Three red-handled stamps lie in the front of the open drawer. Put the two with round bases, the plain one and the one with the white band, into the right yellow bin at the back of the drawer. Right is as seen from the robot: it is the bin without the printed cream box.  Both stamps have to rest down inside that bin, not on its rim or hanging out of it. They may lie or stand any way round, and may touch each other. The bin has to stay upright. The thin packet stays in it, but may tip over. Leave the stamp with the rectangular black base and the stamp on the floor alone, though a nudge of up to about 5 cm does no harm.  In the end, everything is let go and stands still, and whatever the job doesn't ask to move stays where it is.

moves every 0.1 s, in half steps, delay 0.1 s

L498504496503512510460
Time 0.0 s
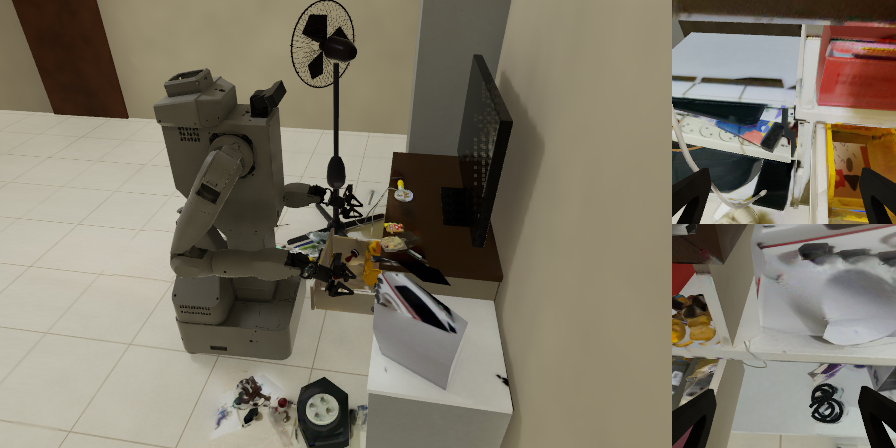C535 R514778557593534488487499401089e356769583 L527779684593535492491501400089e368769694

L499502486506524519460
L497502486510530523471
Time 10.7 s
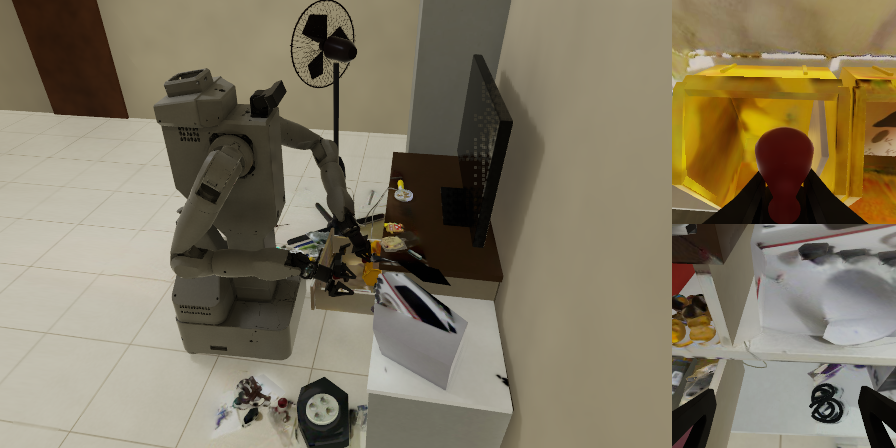C535 R514778557593534488487499401089e356769583 L534813632550586486520504598023e479735740

L511508489498504498490e491518491
L509512493
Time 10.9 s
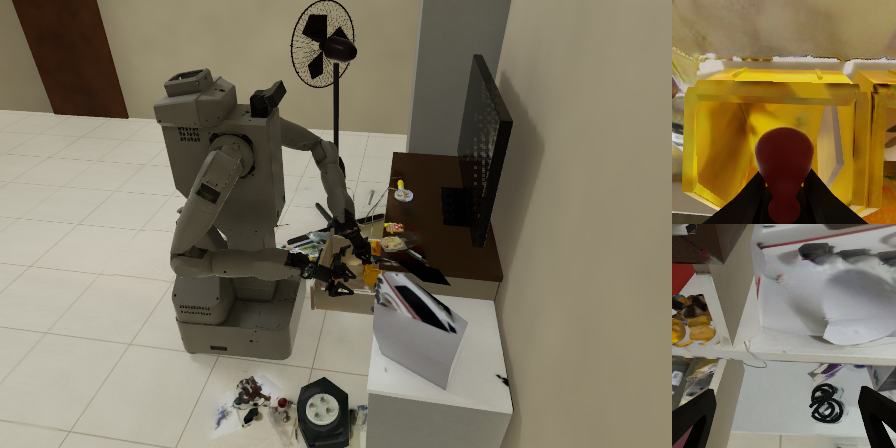C535 R514778557593534488487499401089e356769583 L536813631550585485521505598023e479736739

L503516494
L505512491
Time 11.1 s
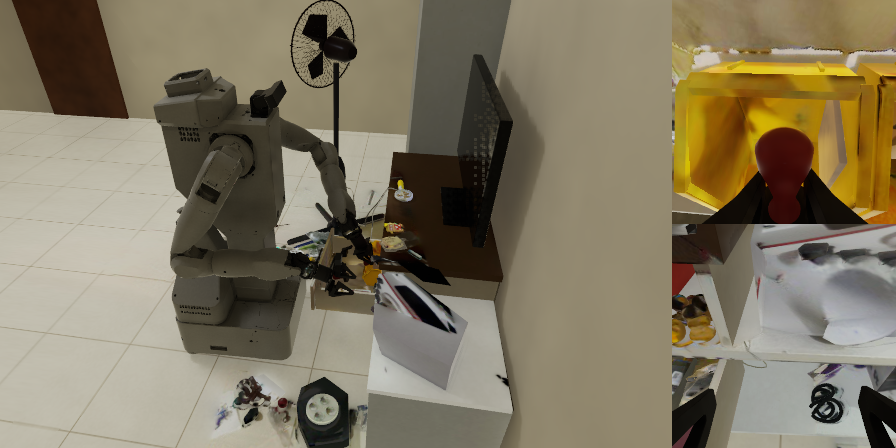C535 R514778557593534488487499401089e356769583 L537815631550585485521505598023e478737738

L507506491
L506500495
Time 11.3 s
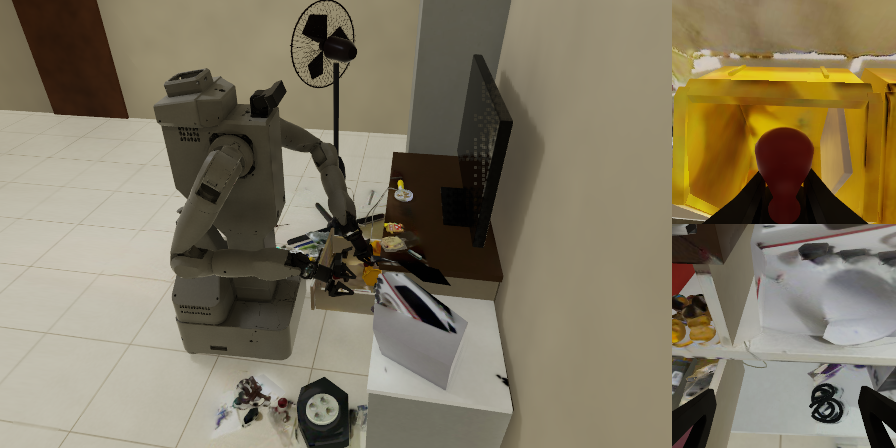C535 R514778557593534488487499401089e356769583 L537815630550585485521505598023e478737738

hold
hold
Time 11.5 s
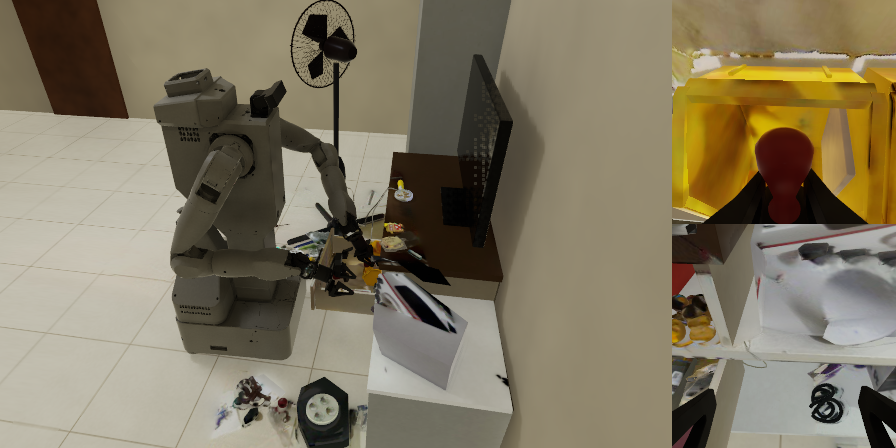C535 R514778557593534488487499401089e356769583 L537815630550585484521505598023e479737737

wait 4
L513518493500502498490
L527534485
L530542483502502498490
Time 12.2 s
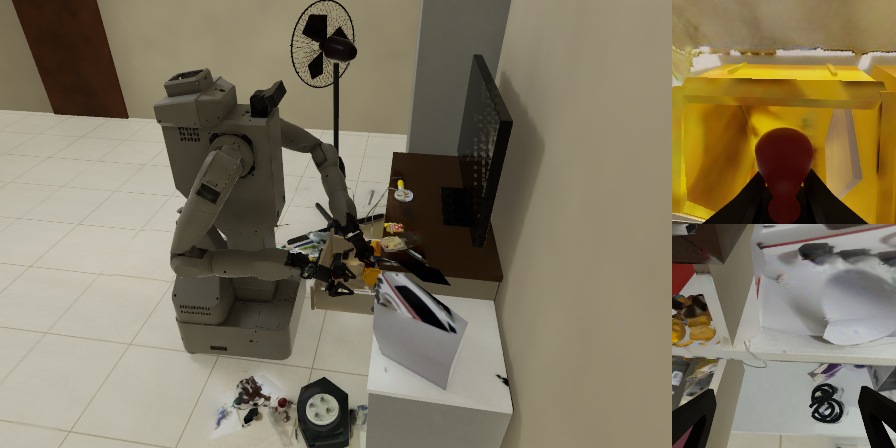C535 R514778557593534488487499401089e356769583 L540819629551585484522505597023e479738735

L528538477500502496490
L522532482e495524472
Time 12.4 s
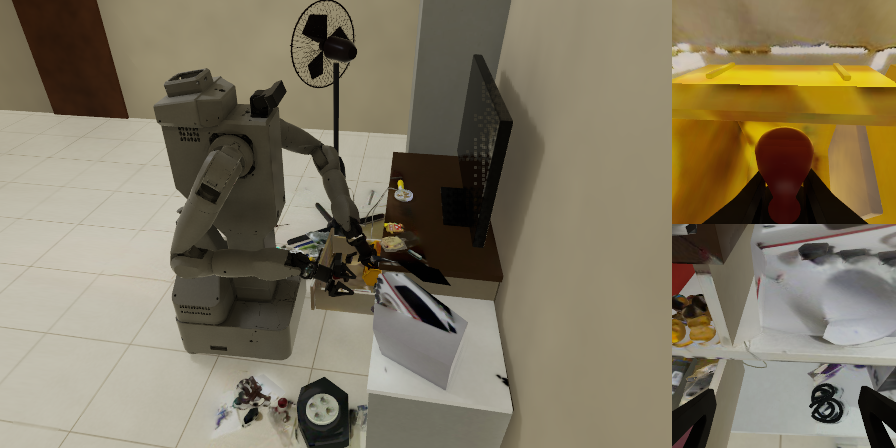C535 R514778557593534488487499401089e356769583 L543822627552584483523505597023e480740732

L517528488e492522477
L507526493
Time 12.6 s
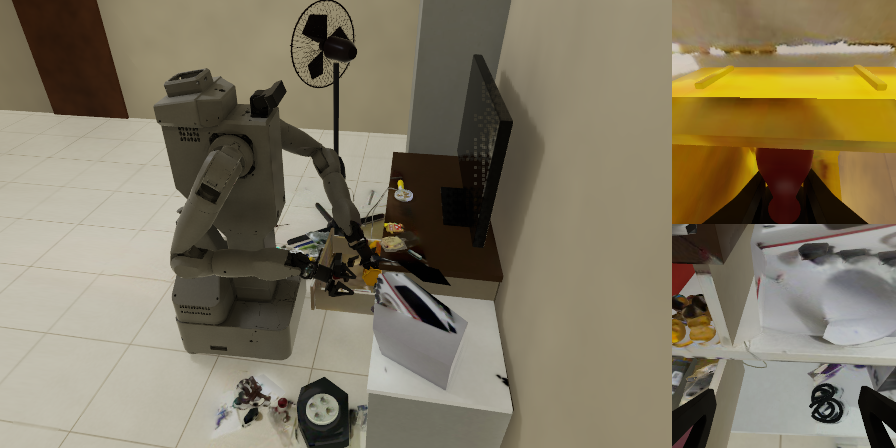C535 R514778557593534488487499401089e356769583 L545825626552584483523505597023e479742730

L508520495
L506508497
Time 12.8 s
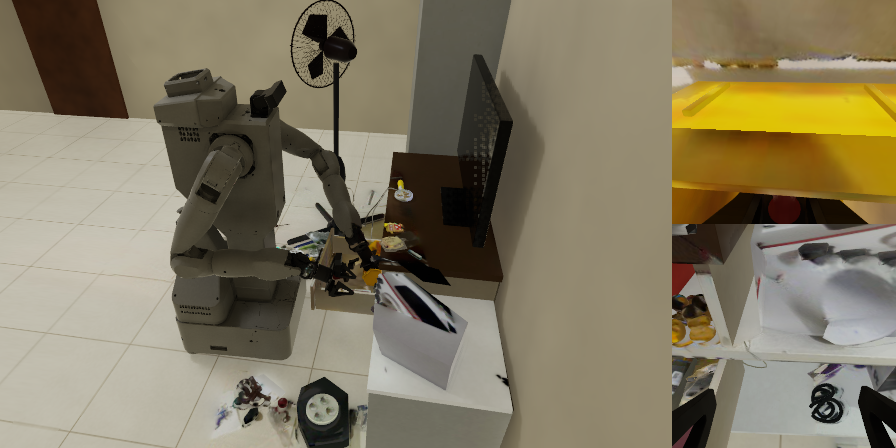C535 R514778557593534488487499401089e356769583 L545828626552584483523505597023e479743729

L504502498
L502500498500500500514
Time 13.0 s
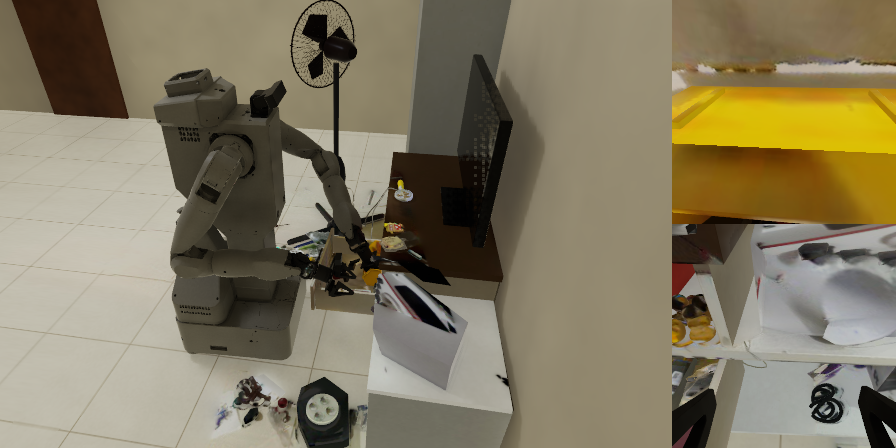C535 R514778557593534488487499401089e356769583 L545828626552584484523505597023e479743728

L500500498500500500512
L500500498500500500510
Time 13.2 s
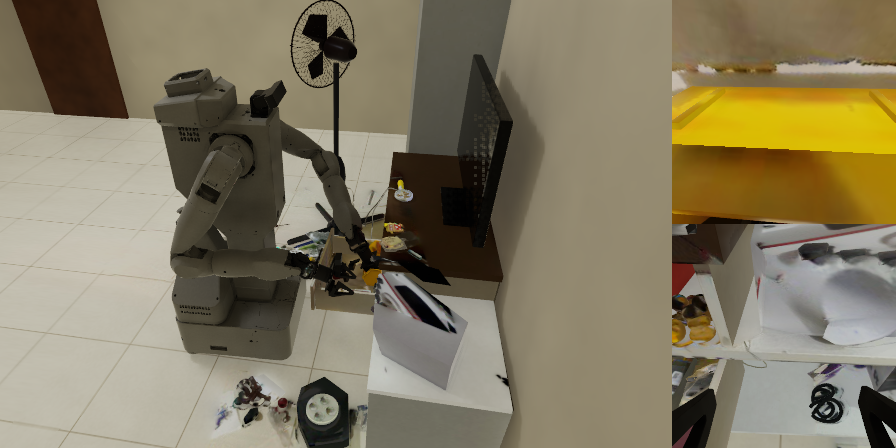C535 R514778557593534488487499401089e356769583 L545828626552584484523505597032e479743728

hold
hold
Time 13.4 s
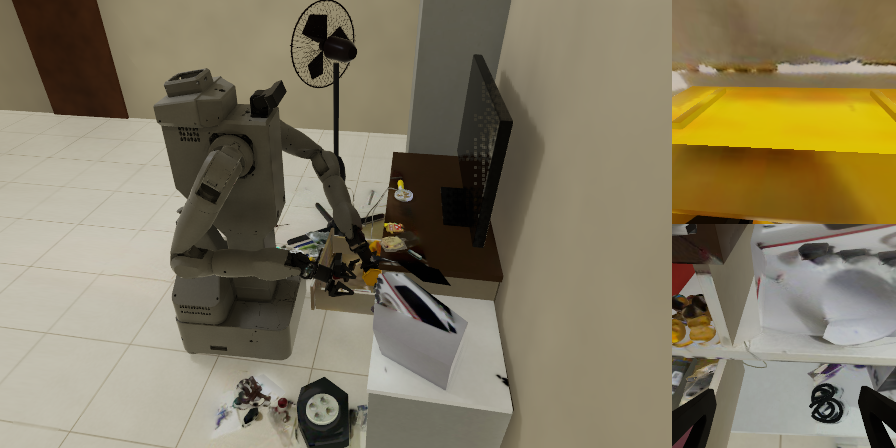C535 R514778557593534488487499401089e356769583 L545828625552584484523505597033e479743728

hold
L483478506
L467456512
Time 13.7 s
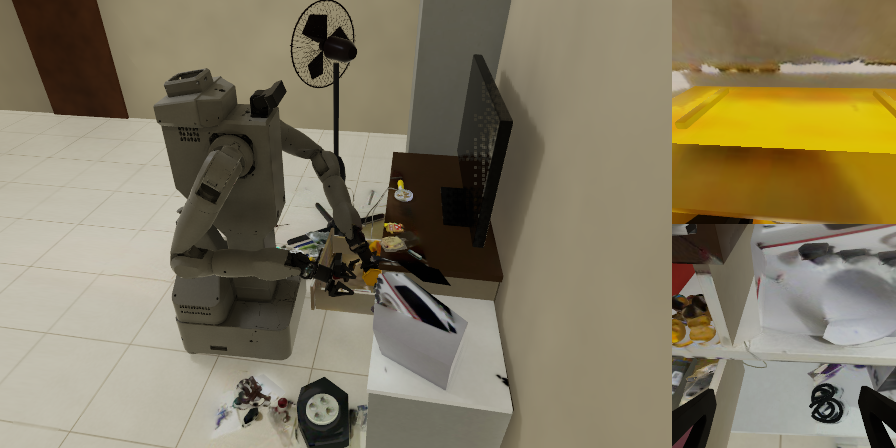C535 R514778557593534488487499401089e356769583 L545828625552584484523504597033e479743729

L439436516503502510538
L431432527508502517538
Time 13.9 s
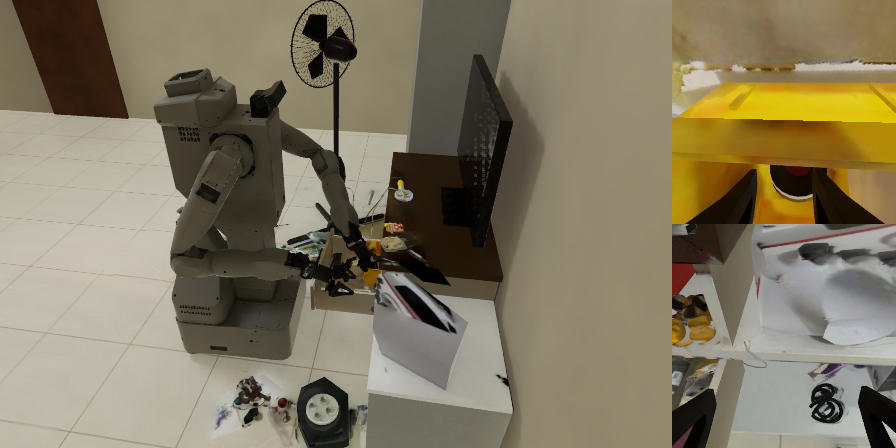C535 R514778557593534488487499401089e356769583 L538822626549586484524504597047e478741732

L432438521511506525523
L437450513513508531505
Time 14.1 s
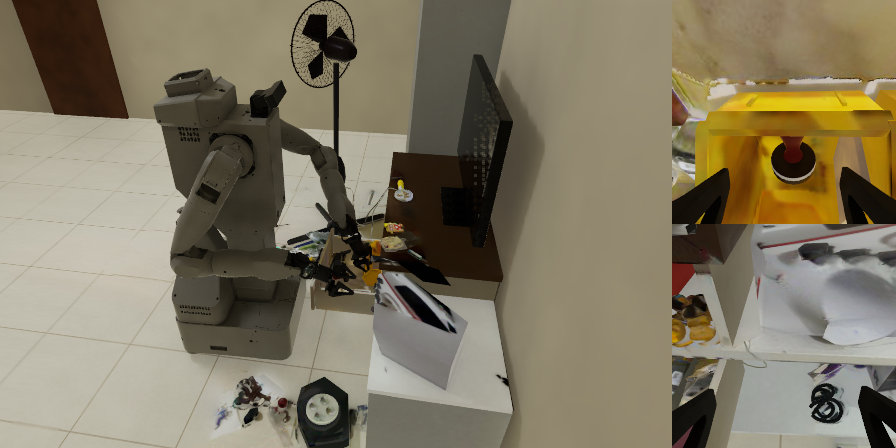C535 R514778557593534488487499401089e356769583 L530816628541590486526503597069e478739736

L444466504516508535500e510494495
L449476497516510535500e512500485
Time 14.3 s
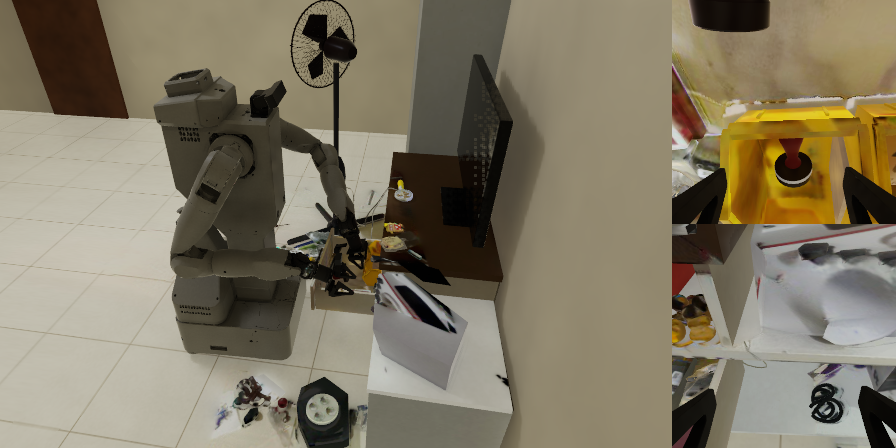C535 R514778557593534488487499401089e356769583 L525812630529595492528500596070e479738736

L448492487514512535500
L448504481514514535500
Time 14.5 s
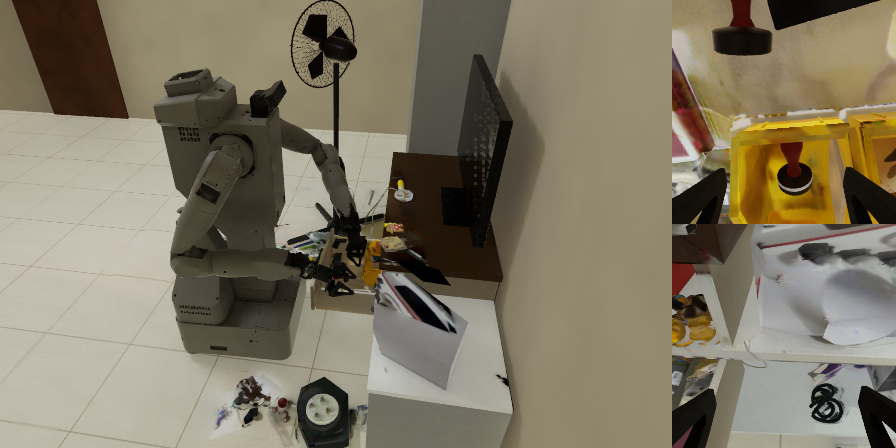C535 R514778557593534488487499401089e356769583 L519810629516599495532500595070e481738734

L458516480516514533500
L470518481513512529500
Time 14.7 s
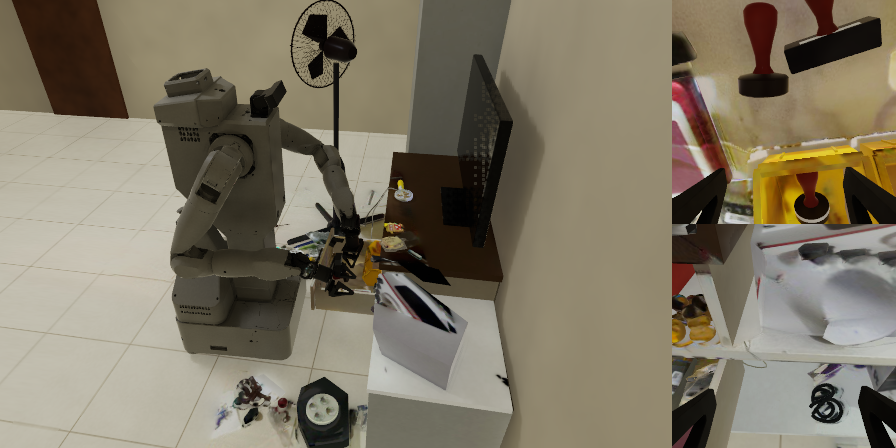C535 R514778557593534488487499401089e356769583 L514812627503600500537499593070e483738730

L482514484508508517500
L489516489507506511500
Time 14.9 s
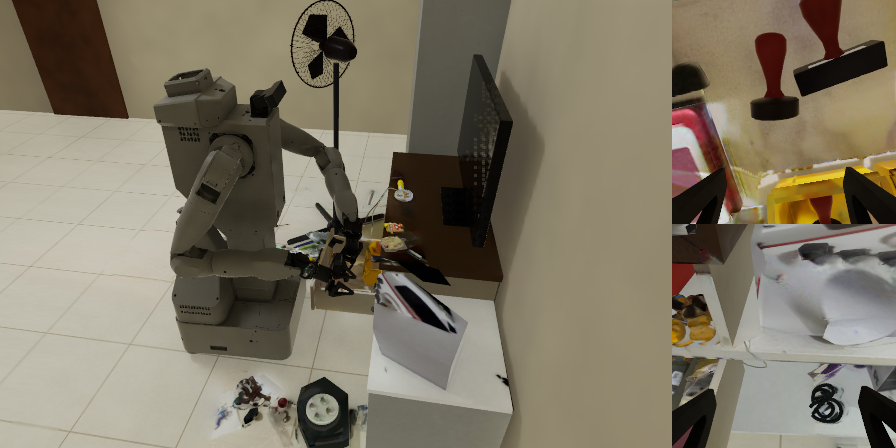C535 R514778557593534488487499401089e356769583 L512813626496600502539499592070e484739727

L492520497507506511500e520490478
L494522499505504512500e522488480
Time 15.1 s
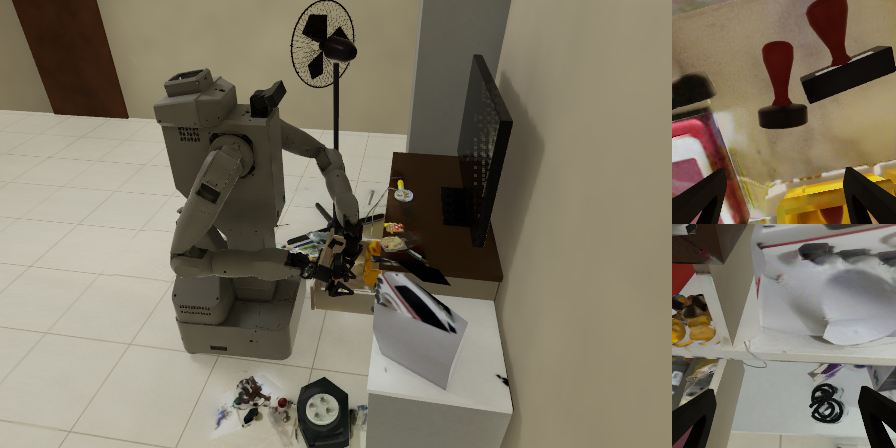C535 R514778557593534488487499401089e356769583 L510817625491599506542498591070e486739724

L499512494503502508500
L501508492503502506500
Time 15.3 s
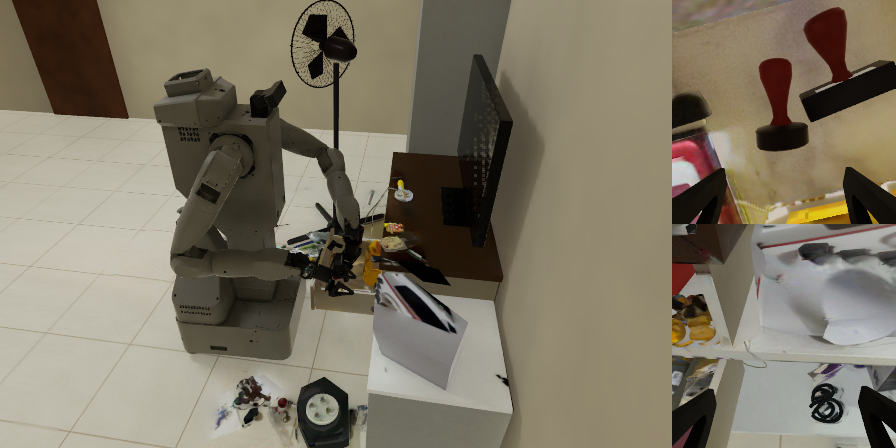C535 R514778557593534488487499401089e356769583 L510818625488599508543498590070e487738722

L497510494503504506500
L495510494503504508500
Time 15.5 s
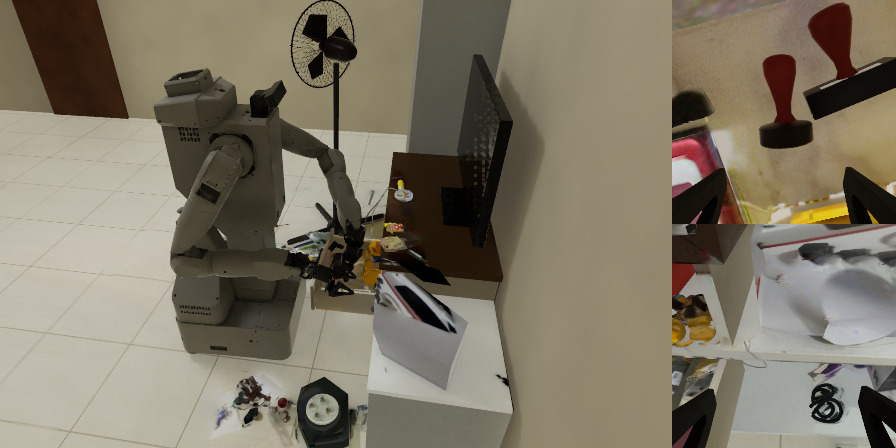C535 R514778557593534488487499401089e356769583 L510819624486599508544499590070e488738721

L494512497505502508500
L498508500
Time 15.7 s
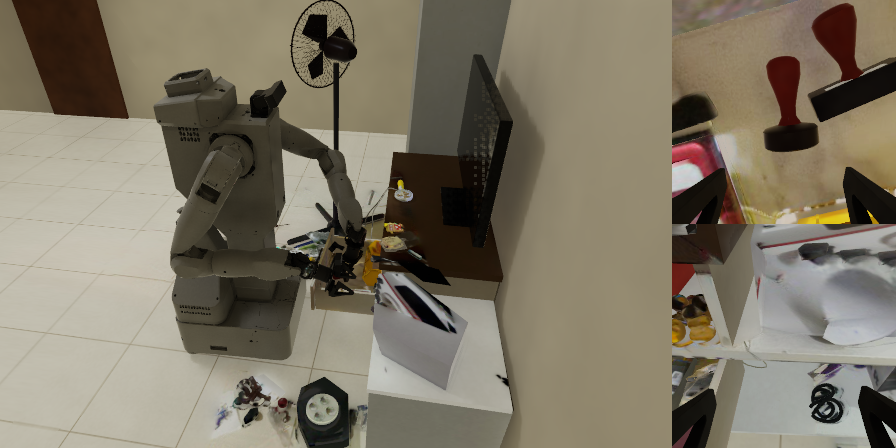C535 R514778557593534488487499401089e356769583 L509820624484598510544499590070e488739719

L498502498
Le508492499
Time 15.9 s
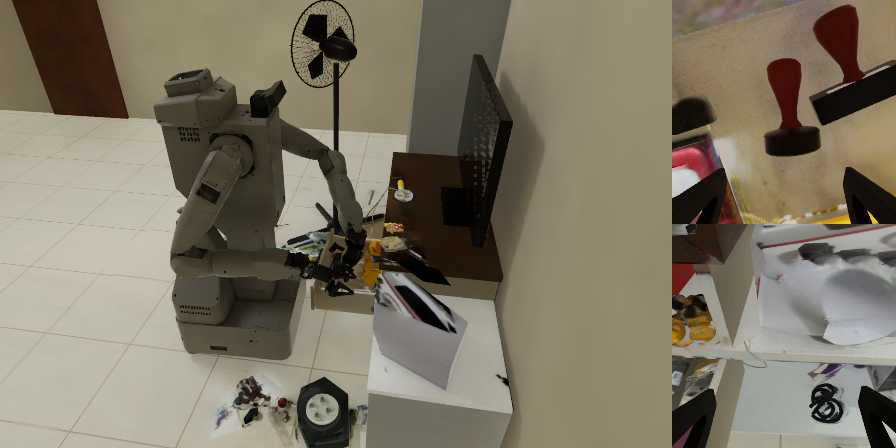C535 R514778557593534488487499401089e356769583 L509821623483598510545498589070e488739718

Le508490501
hold
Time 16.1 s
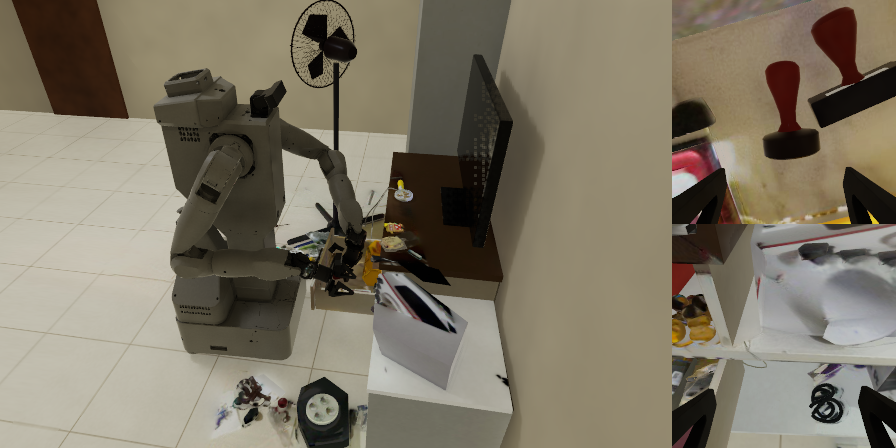C535 R514778557593534488487499401089e356769583 L509821624483598511545498589070e489738718

hold
hold
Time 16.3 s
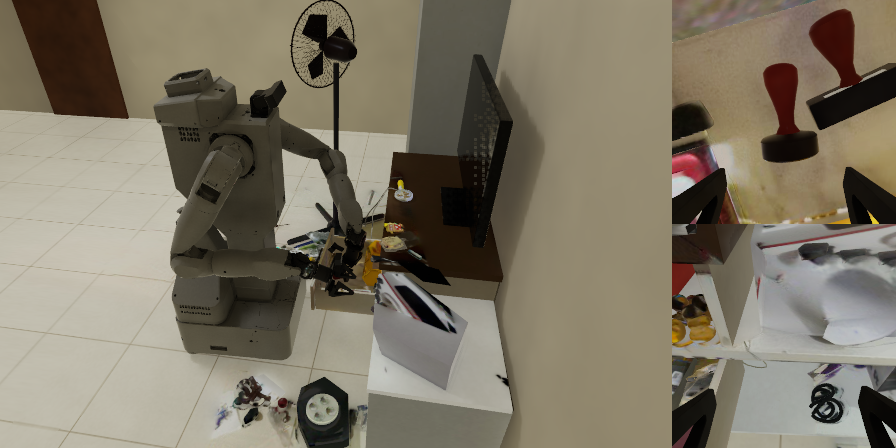C535 R514778557593534488487499401089e356769583 L509821624483598511545498589070e489738718

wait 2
L498520504500498500500
L499536506500494500500
L499540510502494498500
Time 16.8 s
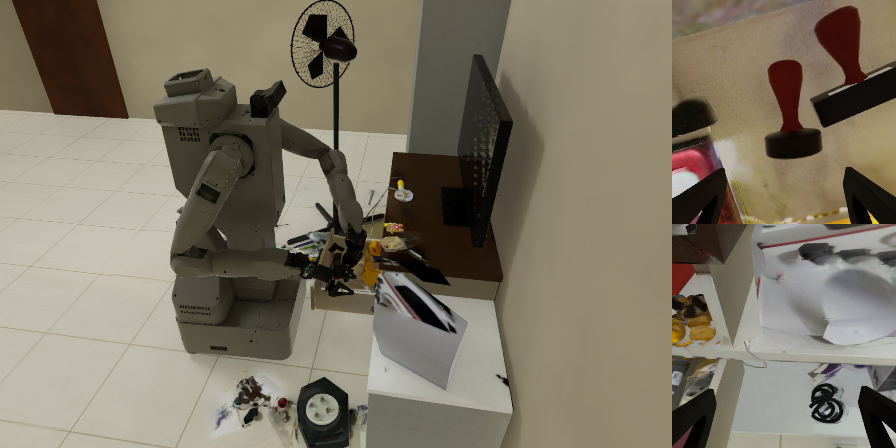C535 R514778557593534488487499401089e356769583 L510823624484598509543498590070e489738718

L493528509
L490522505
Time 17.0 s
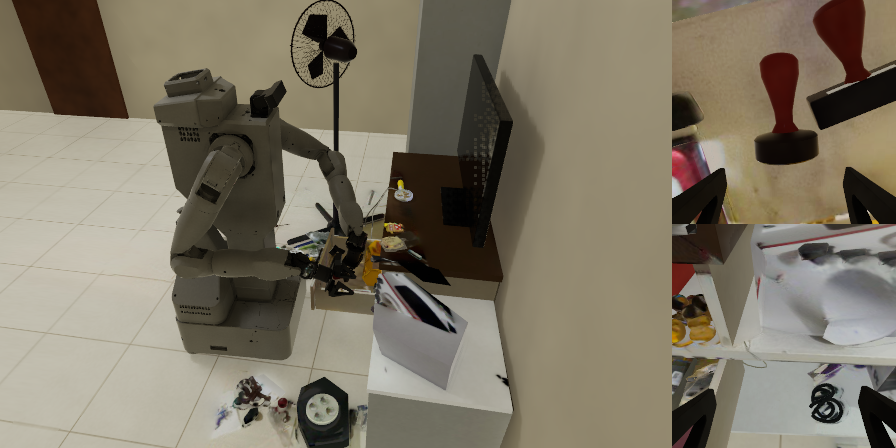C535 R514778557593534488487499401089e356769583 L509826625484598510542498591070e488739718

L494520503500498500500
L496522504
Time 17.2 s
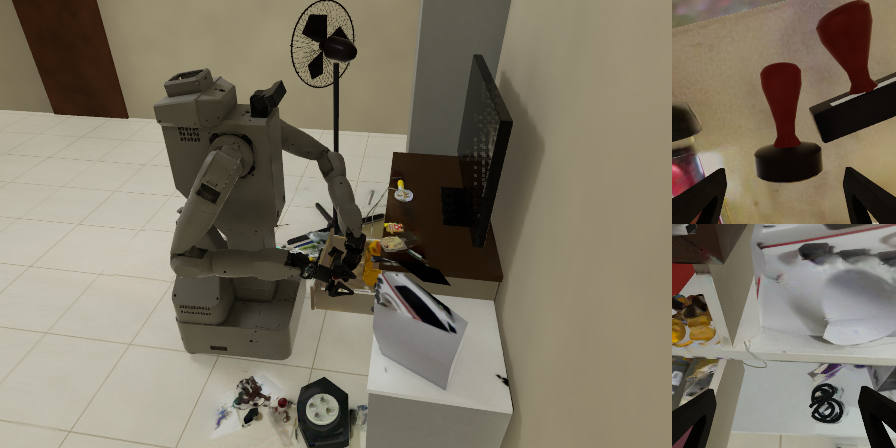C535 R514778557593534488487499401089e356769583 L509827625484598510542498591070e487740718

L496522504
L496516504
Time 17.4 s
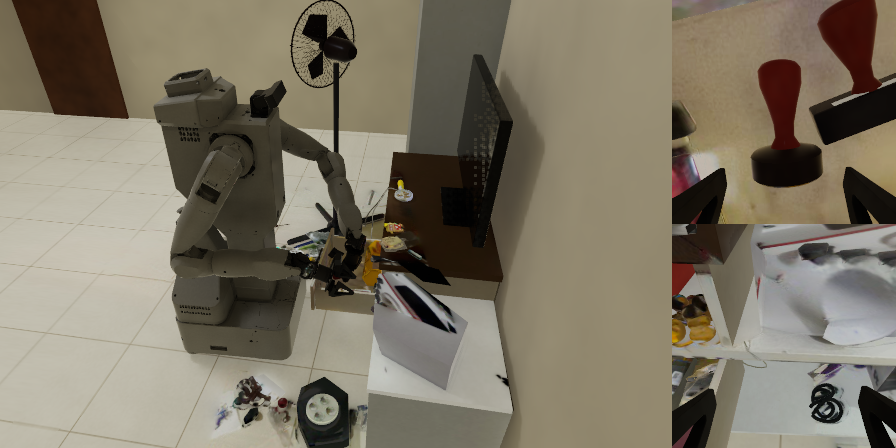C535 R514778557593534488487499401089e356769583 L509829625484598510541498591070e487740718

L496514502
L496516502
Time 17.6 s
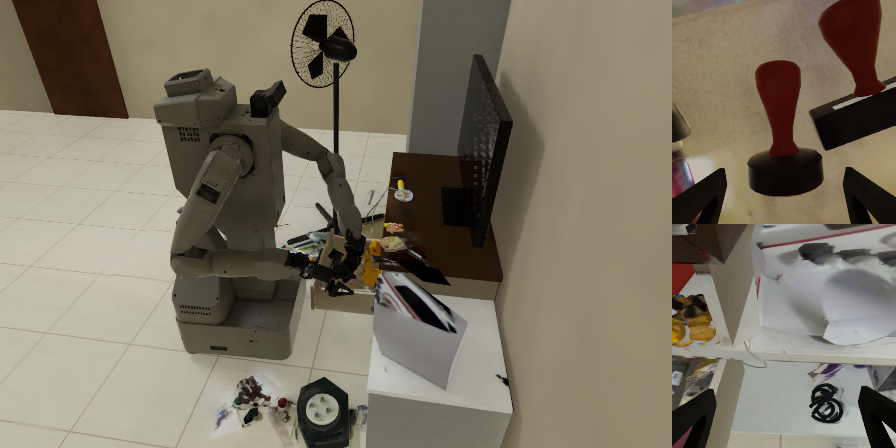C535 R514778557593534488487499401089e356769583 L509830625484598510541498591070e487741718

L494518505
L494514505
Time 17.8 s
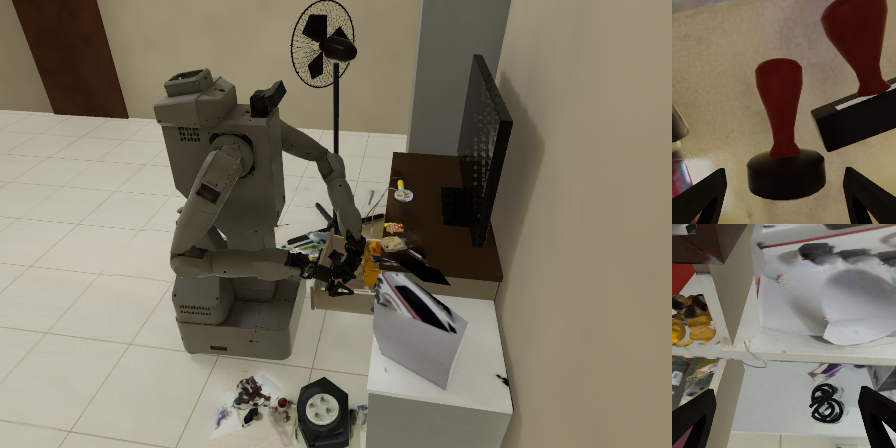C535 R514778557593534488487499401089e356769583 L509831625484598510541498591070e486741717

L494510503502500500460
L498504502502500500460
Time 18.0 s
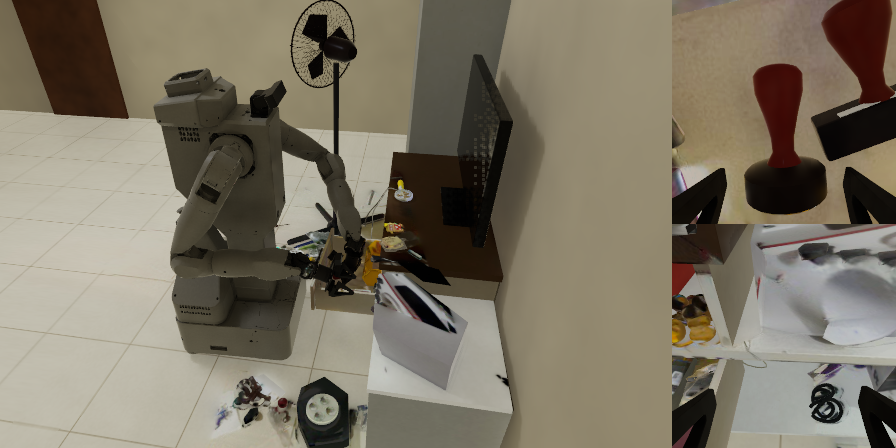C535 R514778557593534488487499401089e356769583 L508832625484598510541498591056e486742717

L498502502500500500460
L498504502500500500460
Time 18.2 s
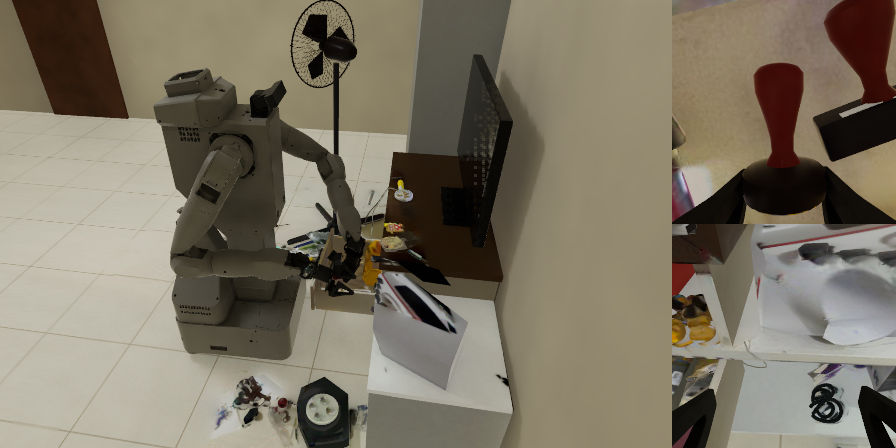C535 R514778557593534488487499401089e356769583 L508832625484598510541498591042e486742717

L498504504502500500460
L498502502500500500460
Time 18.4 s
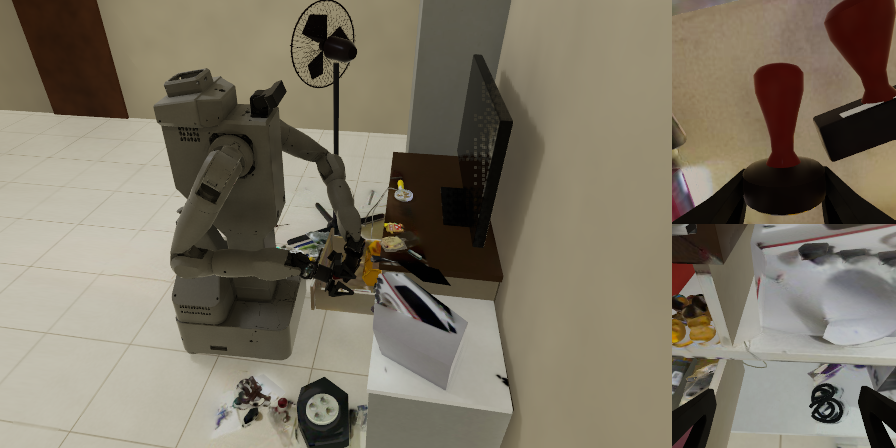C535 R514778557593534488487499401089e356769583 L508832625484598510541498591042e486742717

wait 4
L508476501500498496490
L518450500499496492490
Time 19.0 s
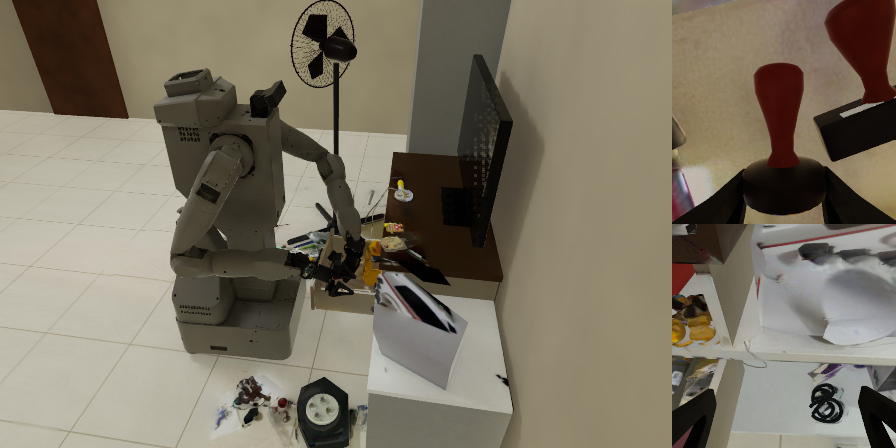C535 R514778557593534488487499401089e356769583 L508832625484598510540497591042e486742718

L541428504494492479490
L563418505488490467490
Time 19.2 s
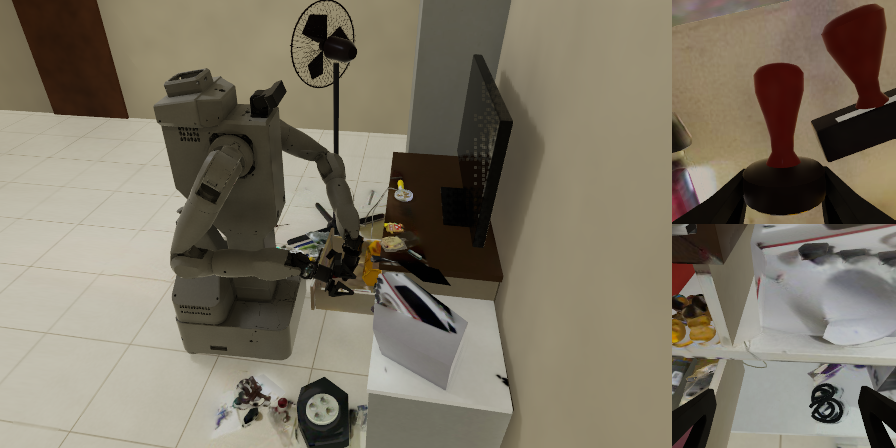C535 R514778557593534488487499401089e356769583 L508827625489599508538496592042e486740720

L578418514488488461490
L574430518486486463490
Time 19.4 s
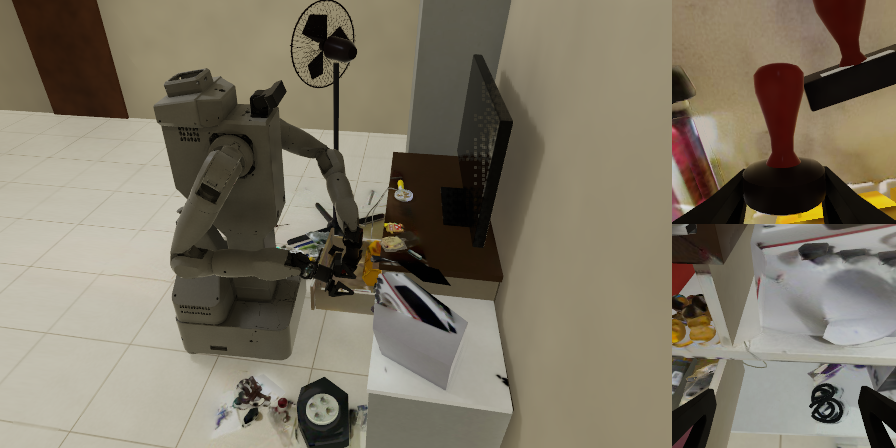C535 R514778557593534488487499401089e356769583 L517818626503600504534495594042e486737725

L576438514486486463490e488486541
L580440514488486465490e489490533
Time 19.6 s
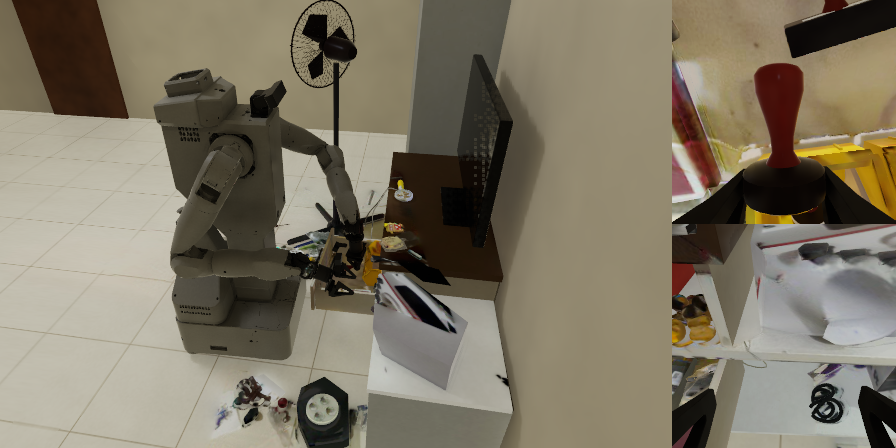C535 R514778557593534488487499401089e356769583 L525812627517599500529495596042e486736729

L561458508489488475490
L537480504492494485490
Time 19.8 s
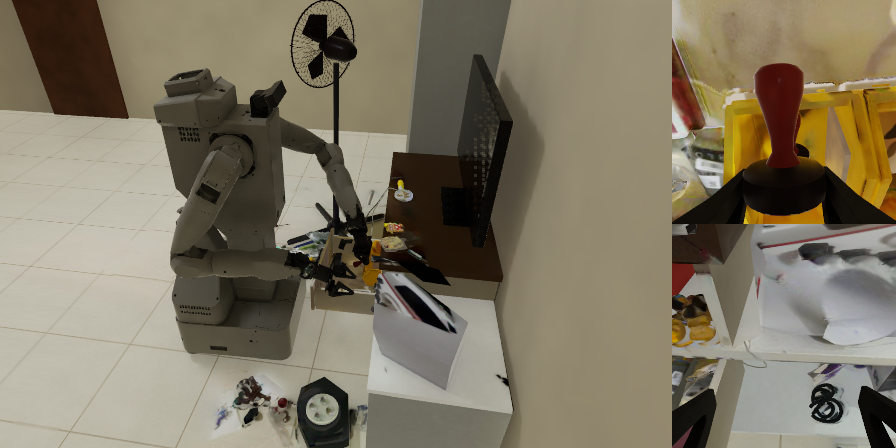C535 R514778557593534488487499401089e356769583 L533807628528596497523497597042e485735731

L524490503495496490490
L520490502497496492490
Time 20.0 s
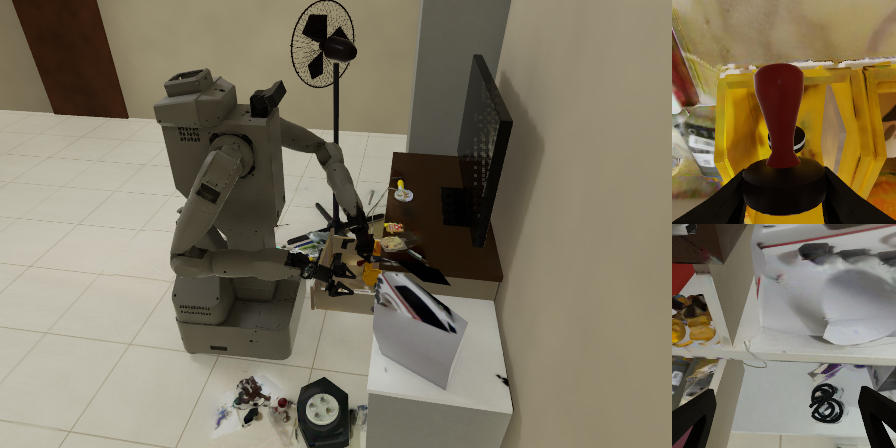C535 R514778557593534488487499401089e356769583 L535806628531595496522497597042e485735732

L518492502497496494490
L518492502497498494490
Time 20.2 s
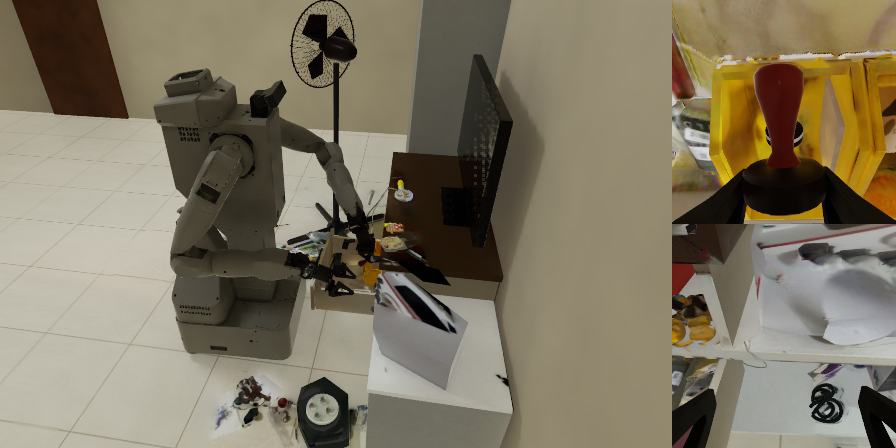C535 R514778557593534488487499401089e356769583 L536806628533594495521497598042e485735732

L518492502497498494490
L521492504497496492490
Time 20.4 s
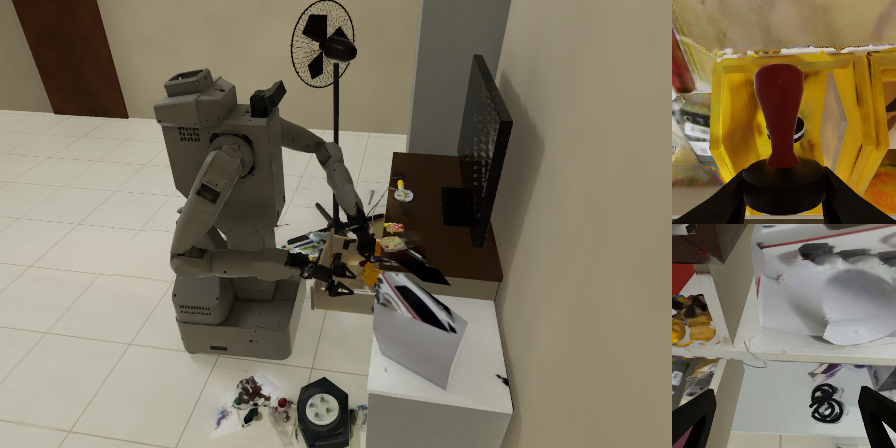C535 R514778557593534488487499401089e356769583 L537806628535594495521498598042e485735732

L518490502497496494490
L512492503
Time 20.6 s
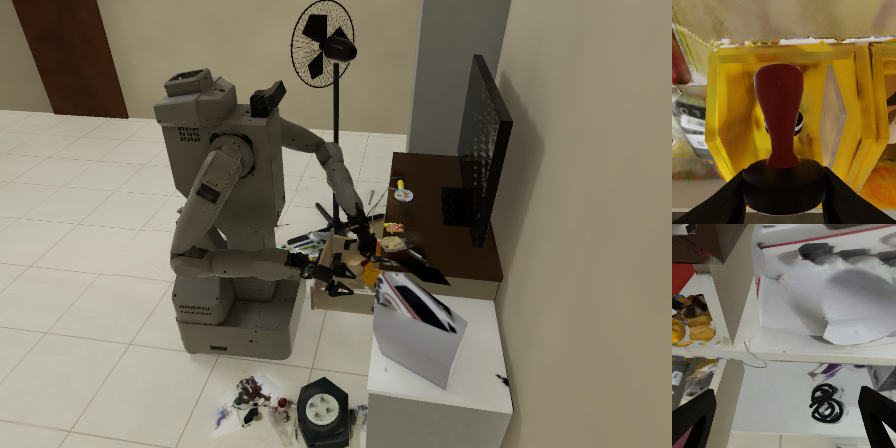C535 R514778557593534488487499401089e356769583 L538805628537593494520498598042e485735732

L508494503
L508496503
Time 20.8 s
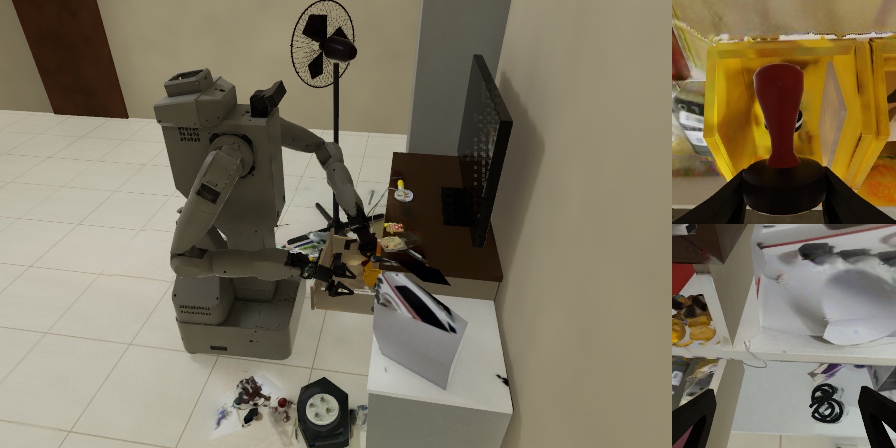C535 R514778557593534488487499401089e356769583 L539805628537593494520498598042e485734732

L506496503
L506496501
L504496500
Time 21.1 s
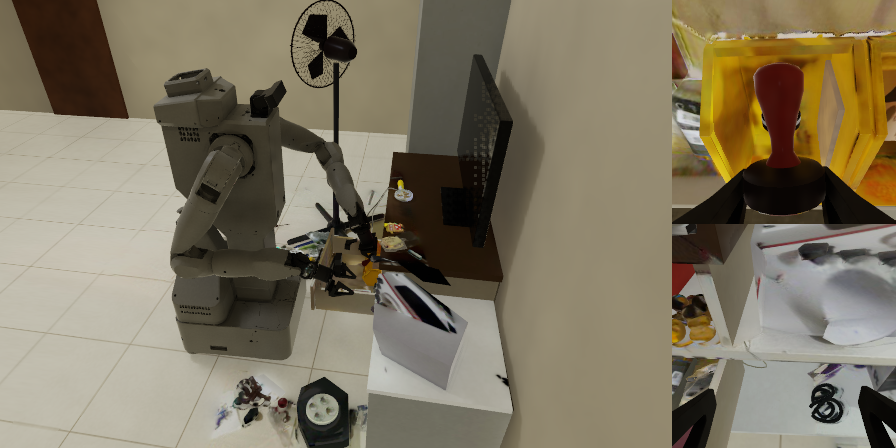C535 R514778557593534488487499401089e356769583 L539805628537593494519498598042e485734732

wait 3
L508518497492494497490
L514536495483488496490
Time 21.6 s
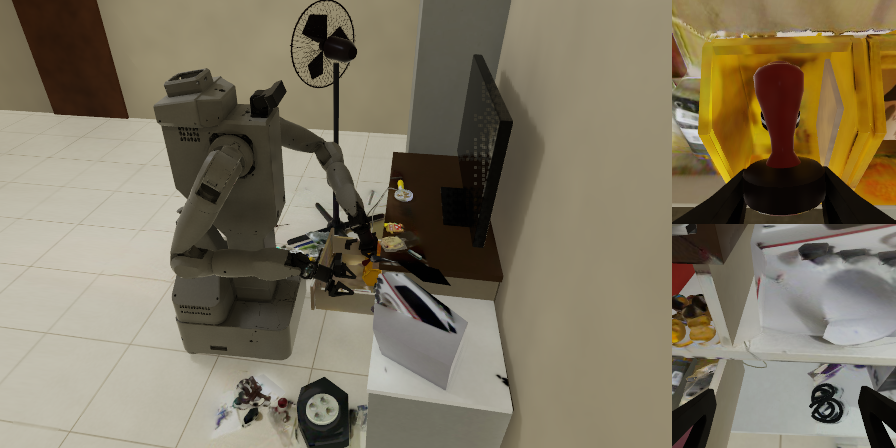C535 R514778557593534488487499401089e356769583 L540805627538592492518501598042e484735733

L516544500479484496490
L508548501478482498490
